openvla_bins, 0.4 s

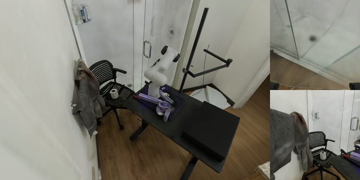R 250 -282 2006, -29 31 91, 76 -50 41, 78. Camera 1148, 0 -74 -67

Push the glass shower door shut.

122 126 136 125 129 130 255
